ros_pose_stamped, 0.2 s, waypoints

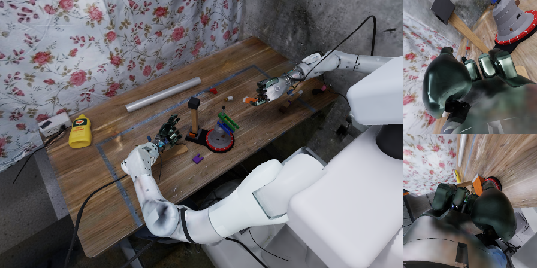R 427 -167 189, 41 41 -82, 15 -91 -38, 24, tips 43 -139 242, 43 -175 243, 37 -138 147, 59 -137 142, 72 -143 123. L 584 147 145, 21 -93 30, 19 -26 -95, 34, tips -34 149 231, -32 194 230, -9 153 138, 12 156 132, 27 165 118. Camera -57 482 1002, 47 -35 -81, -59 -80 0
right_pose: {position: {x: 0.4270, y: -0.1669, z: 0.1893}, orientation: {x: -0.953, y: -0.031, z: -0.221, w: 0.206}}
right_gripper: {position: 0.0242}
right_thumb: {thumb_x: 0.0425, thumb_y: -0.1395, thumb_z: 0.2422}
right_index: {index_x: 0.0426, index_y: -0.1746, index_z: 0.2426}
right_middle: {middle_x: 0.0368, middle_y: -0.1376, middle_z: 0.1465}
right_ring: {ring_x: 0.0591, ring_y: -0.1370, ring_z: 0.1419}
right_little: {little_x: 0.0725, little_y: -0.1431, little_z: 0.1230}
left_pose: {position: {x: 0.5837, y: 0.1470, z: 0.1453}, orientation: {x: -0.029, y: 0.590, z: -0.794, w: 0.142}}
left_gripper: {position: 0.0343}
left_thumb: {thumb_x: -0.0338, thumb_y: 0.1492, thumb_z: 0.2314}
left_index: {index_x: -0.0320, index_y: 0.1940, index_z: 0.2298}
left_middle: {middle_x: -0.0092, middle_y: 0.1530, middle_z: 0.1375}
left_ring: {ring_x: 0.0123, ring_y: 0.1556, ring_z: 0.1317}
left_little: {little_x: 0.0266, little_y: 0.1652, little_z: 0.1183}

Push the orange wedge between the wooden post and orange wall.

right_pose: {position: {x: 0.4420, y: -0.1161, z: 0.2246}, orientation: {x: -0.954, y: 0.008, z: -0.146, w: 0.262}}
right_gripper: {position: 0.0000}
left_pose: {position: {x: 0.5595, y: 0.1587, z: 0.1576}, orientation: {x: -0.044, y: 0.533, z: -0.827, w: 0.173}}
left_gripper: {position: 0.0360}
left_thumb: {thumb_x: -0.0333, thumb_y: 0.1505, thumb_z: 0.2310}
left_ring: {ring_x: 0.0123, ring_y: 0.1557, ring_z: 0.1315}
